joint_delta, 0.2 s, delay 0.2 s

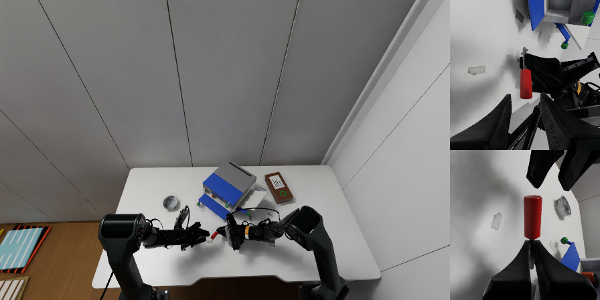R joints 39 127 -42 -37 -52 -50, 263 56 57, 24 85 -47, 64 22 74, 5. L joints 0 108 -22 81 -58 -109, 228 117 94, 19 -84 -51, 29 -45 85, 31. Camera -84 59 985, 67 -3 -74, -3 -100 2

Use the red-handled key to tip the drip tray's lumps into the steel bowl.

R500500500500499500495 L468524490463501517501
